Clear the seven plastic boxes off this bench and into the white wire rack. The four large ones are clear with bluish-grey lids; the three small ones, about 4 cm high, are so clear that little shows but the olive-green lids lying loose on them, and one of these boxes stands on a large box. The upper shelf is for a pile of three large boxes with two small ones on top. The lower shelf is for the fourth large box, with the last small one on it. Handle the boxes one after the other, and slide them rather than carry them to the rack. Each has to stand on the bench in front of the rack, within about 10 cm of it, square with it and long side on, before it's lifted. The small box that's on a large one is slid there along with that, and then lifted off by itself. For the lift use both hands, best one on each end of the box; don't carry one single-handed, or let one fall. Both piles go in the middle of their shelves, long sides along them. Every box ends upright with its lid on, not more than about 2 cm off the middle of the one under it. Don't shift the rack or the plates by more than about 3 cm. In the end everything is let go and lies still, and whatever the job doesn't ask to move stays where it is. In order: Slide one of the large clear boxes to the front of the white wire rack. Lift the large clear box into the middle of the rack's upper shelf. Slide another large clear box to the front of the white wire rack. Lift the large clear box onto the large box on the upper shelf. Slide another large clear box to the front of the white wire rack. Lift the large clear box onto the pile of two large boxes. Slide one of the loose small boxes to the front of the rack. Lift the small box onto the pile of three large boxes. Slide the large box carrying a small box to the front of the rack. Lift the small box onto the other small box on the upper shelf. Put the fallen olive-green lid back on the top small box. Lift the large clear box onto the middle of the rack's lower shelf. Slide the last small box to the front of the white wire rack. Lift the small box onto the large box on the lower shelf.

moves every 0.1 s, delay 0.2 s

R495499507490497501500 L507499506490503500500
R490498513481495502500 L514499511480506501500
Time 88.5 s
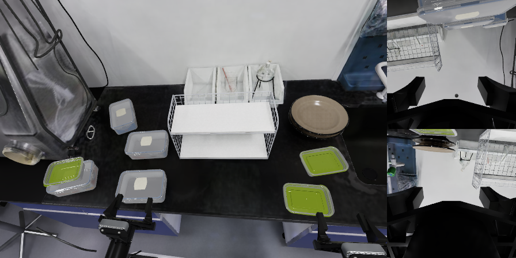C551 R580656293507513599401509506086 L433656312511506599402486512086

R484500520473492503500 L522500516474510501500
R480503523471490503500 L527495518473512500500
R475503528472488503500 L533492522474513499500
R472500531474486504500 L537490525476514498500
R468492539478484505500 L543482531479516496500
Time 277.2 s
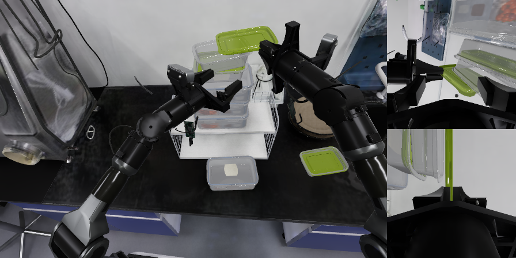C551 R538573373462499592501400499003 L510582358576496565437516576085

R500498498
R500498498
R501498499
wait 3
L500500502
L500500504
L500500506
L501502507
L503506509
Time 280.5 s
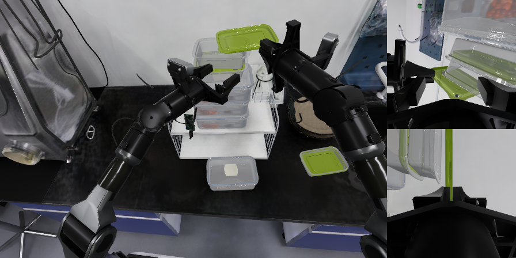C551 R538572373462499592501400499003 L509583363576497564437516576085

R498500498 L478497486501493501500
R497501497 L474496495503487503500
R493502493 L472494503504483503493
R488504489 L474492505505483503493
R484505491500501499498 L478492504506485503493
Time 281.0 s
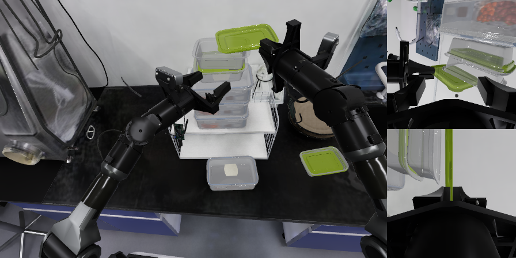C551 R537572371461498592501400499003 L500582359570499572429513569082

R483505494 L481491503506487502500
R482505498 L484491502507488503494
R481505501 L485491501507489503500
R480506503501502500498 L484492501507488505494
R479506505 L483494501506488506500
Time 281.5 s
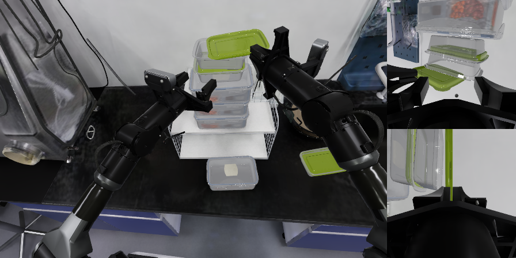C551 R529572367462499592500400499003 L492581360554500584416507554071

R480507506501502499498 L478496503506484509492
R481507506 L474497504506481510494
R487508507 L475496504506482510494
R493509507 L477495504506484509500
R496510508 L486495501504491506500
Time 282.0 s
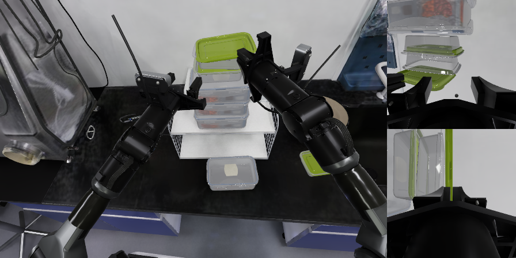C551 R523574367463499593500400499003 L483580361534502594406499534062

R496512508500501499498 L493494498503496502500
R496515508499500500498 L497493496502500500500
R495517509 L499493495502501499500
R496514508 L500495497
R497511506 L500496499503500503500
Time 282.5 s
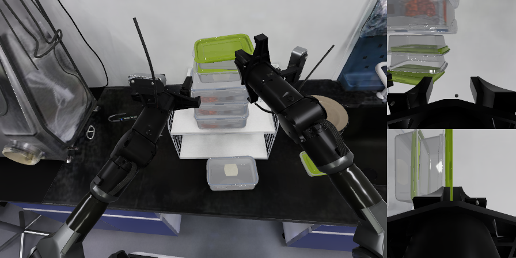C551 R522575368463499593501400499003 L479580360528503596404502528061

R497509506 L500497501503499504500
R497509506 L500497501504499505500
R498508505 L500496501504499504500
R498508505 L501496501504500504500
R498507505 L501497501504500504500
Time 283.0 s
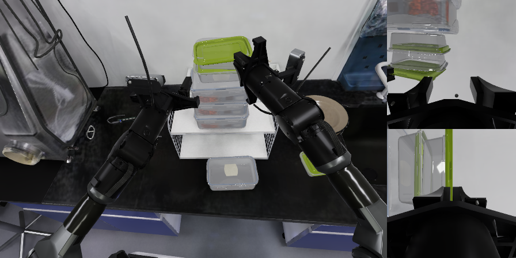C551 R522576369463499593502400499003 L479579360528503596404502528061

R499505503 L502498501503500503500
R500502502 L502499500
L502501501
L502502501
L501503501
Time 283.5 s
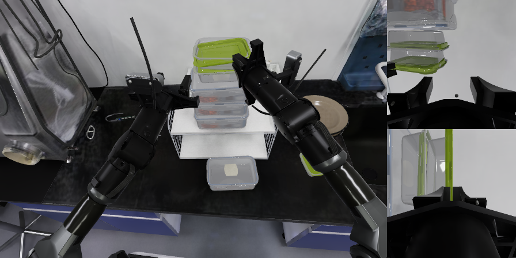C551 R521578370463499593500400499003 L479578360528500596404498528061

L501503501
L501502501
hold
hold
R500501500
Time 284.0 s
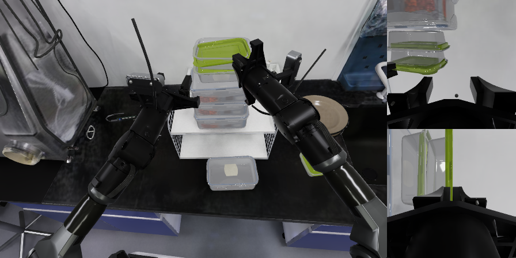C551 R521579370463499593500400499003 L479578360528500596404498528061

R500502500
R500503500
R501504500
R501502500
hold
R501498498501500501514
R501498498501500501507
R501498498
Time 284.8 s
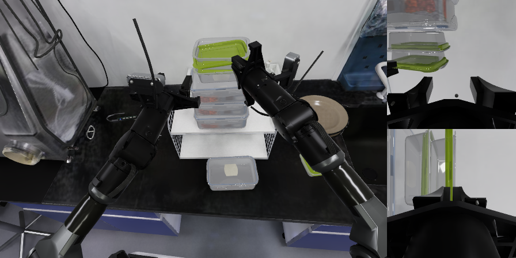C551 R521580370463499593500400499006 L479578360528501596404498528061

R502497498
R502497498
R500500500 L500500500
hold
hold
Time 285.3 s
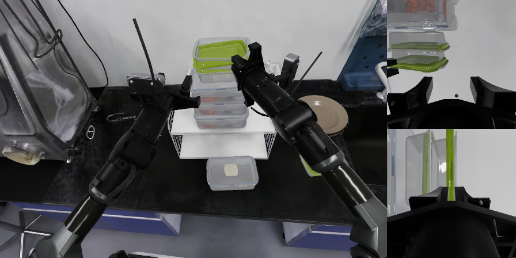C551 R521580370463499593500400499009 L479578360528501596404498528061

hold
hold
R500501500499500499517
R500500500499500499517
R500500500499500499509
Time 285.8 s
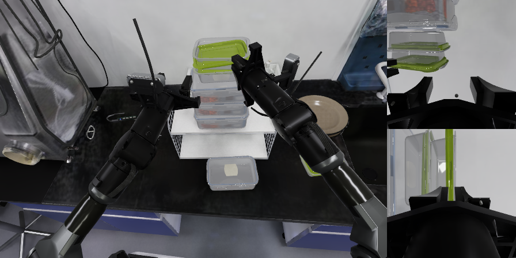C551 R521580371463498593500400498021 L479578360528501596404498528061

hold
hold
hold
hold
hold
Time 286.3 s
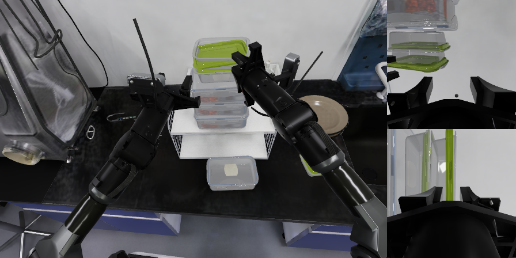C551 R521580370463499593500400499025 L479578360528501596404498528061

hold
R500502501
R500502501
R501503496500500500507
R503503492500500500507
R505504487500500500507
R507499482
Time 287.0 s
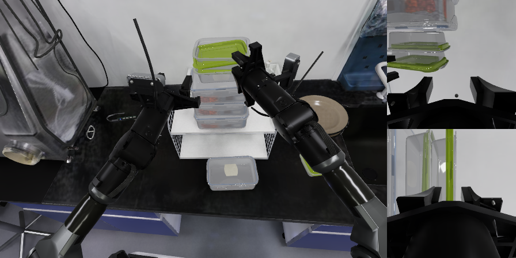C551 R521582370463501593499400501032 L479578360528501596404498528061

R508497480501500500505
R508497480
R511497484503498497508
R514498489505497493506
R517498494507496491508
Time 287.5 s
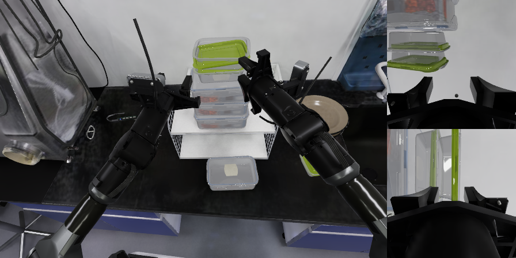C551 R525582363463501593497400500042 L479578360528501596404498528061

R520500497506497491505
R520501498505497490507 L504500500501498500500
R520502498505497490505 L509500500503496500500
R520505497505495488510 L516498501506492499500
R520508495504493487508 L521495501509489499500
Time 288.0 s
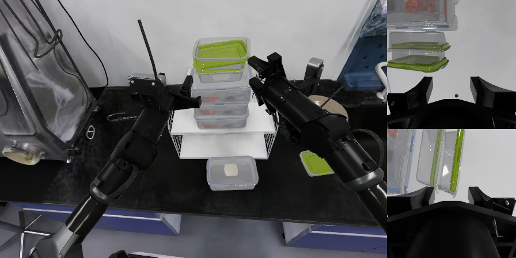C551 R532581362458500591484402493053 L481579360527500596404498527061

R525507492506490484515 L523492500511487498505
R528505489508487482512 L522490500512487497505
R533501487512485479518 L516490500509490497500
R535499485514483477514 L510491501506492498500
R524499487510487483508 L510494503502495499500
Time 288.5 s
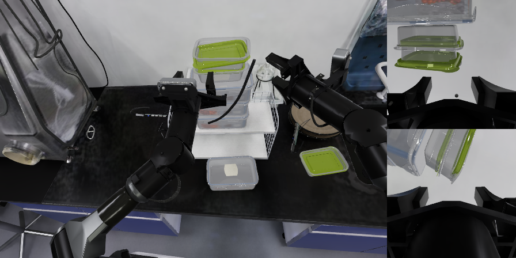C551 R548580359448501586457413475080 L496578360517487598401498517064

R511498490506492490500 L512496504501497500500
R502500495502496496500 L516500504500498500500
R499500497501498498500 L518503504499499501500
R497500496 L508501502
R496500496499497502500 L497498500500497501500
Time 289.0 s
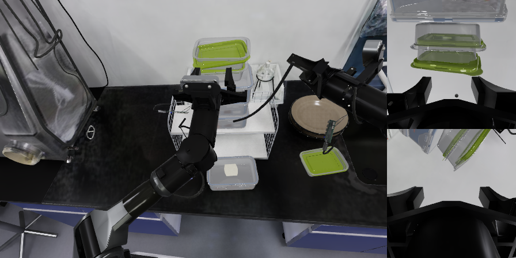C551 R555579358446502584444425466085 L506579361519486597402499519064

R495500496498496504500 L489494499501496500500
R494500497498496504500 L486491498502496500500
R494501497498496504500 L486491498502496500500
R494501497498495505500 L487492498502496500500
R494501497498496505500 L487492498501496500500
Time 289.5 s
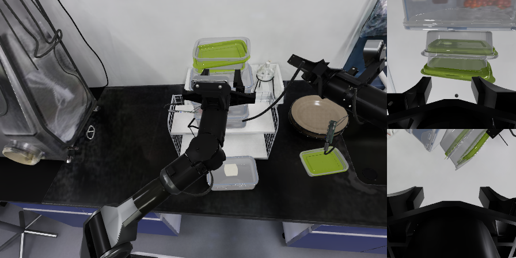C551 R555578357447503585442426466085 L508580362520488597402499520064

R495501498498496503500 L489492498501497500500
R496503499498497502500 L492494498
R497503500 L496496499
R499502501
R500502502
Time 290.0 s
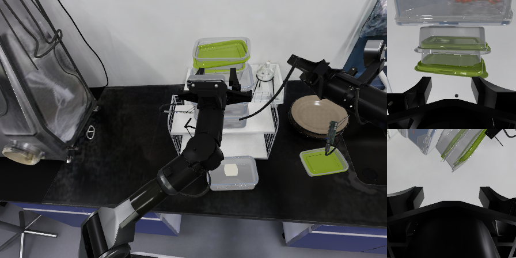C551 R554578356444502583445424465085 L505578362517487598401499517064

R500502502
R500502502
R500502502
hold
hold
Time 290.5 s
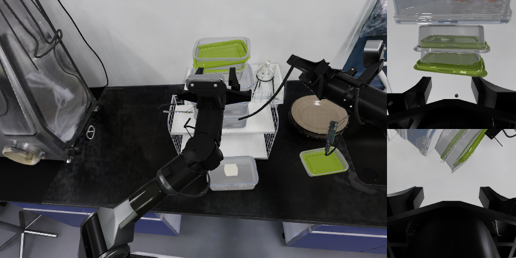C551 R554578357444502583446423465085 L505578362517487598401499517064

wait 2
L502500504
L503499506
L505500509
L507503510
L507506510
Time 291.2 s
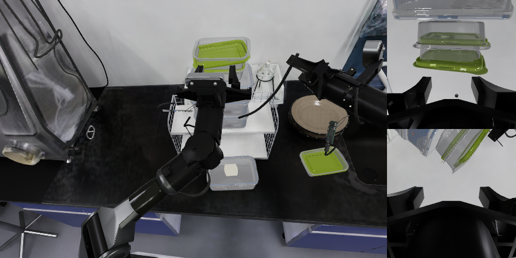C551 R554578357444502583446423465085 L505576362516485598401499516064

L507505509
L507504509
L507504509
L507504508
L507503508499503499500
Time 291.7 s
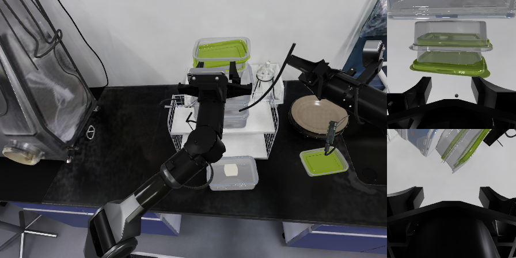C551 R554578357444502583446423465085 L506576366516486598401498515064

L507503508
L507502508
L507503508
L507504509
L507505509500502500500
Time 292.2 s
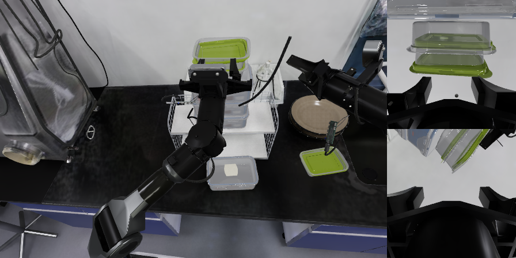C551 R554578357444502583446423465085 L507576369516486598401499516064

L507505510499501501500
L506504506
L505502503
L503501501
L503501500
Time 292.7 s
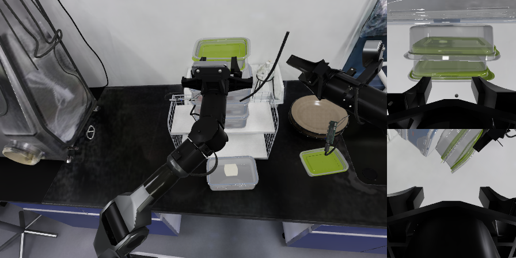C551 R554578357444502583446423465085 L507578372515487598401497515064

L503501500
L503501501
L503501500
L503501500
hold
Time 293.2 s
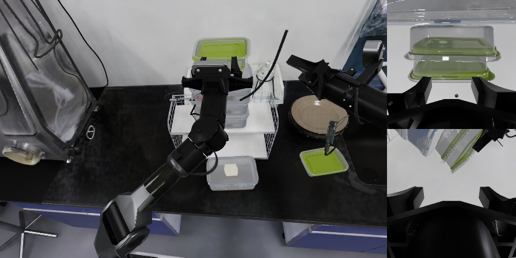C551 R554578357444502583446423465085 L508578372516487598401498516064

hold
hold
hold
hold
R498527494488501508500 L498502493
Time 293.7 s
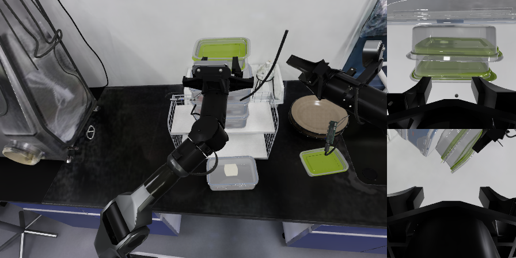C551 R554579357444503583446423466085 L508578372517487598401498516064

R495555488475501517500 L497502485
R494575483464503527500 L490502472
R493579479460505532500 L483499459501498500500
R492578477460507533500 L479514465489502492500
R491578476459508533500 L478530476477506484500
R491579476459510533500 L485550482465510476505
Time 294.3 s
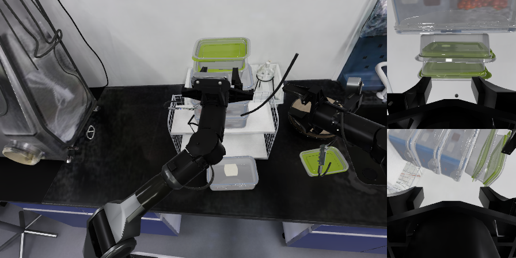C551 R554608352445521581475404508085 L506581362519491598402499519064

R490580475458511532500 L494563483459513472505
R490580473458513530500 L500569482457512469505
R489579472457513529500 L503568480457510468500
R487580471456514528500 L502565480457505465500
R486581470455515527500 L502562480457502463500
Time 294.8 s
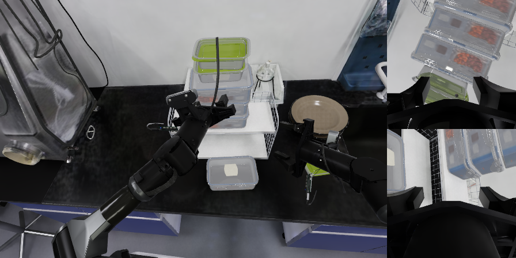C551 R552643343447542574523424560085 L499606356534534588413547516071

R480582469454514524500 L501561481457496460505
R477579468455513521500 L501560482456492458505
R476563471464508516500 L499560483455485457505
R478550473471504512500 L499560483454480457500
R482533478481499507500 L498560482453475458500
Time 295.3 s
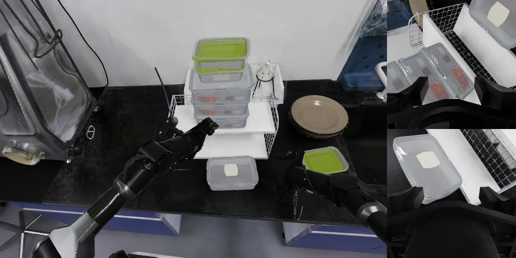C551 R547675332447564556559480578085 L492639347551563558452577458077

R485523481487496504500 L497561482452472460500
R488515483492495503500 L497561481452468462505
R490511484494495502500 L497561480451465464505
R493508488496496501500 L495558482456465470505
R496507492497498500500 L493555483460466475500
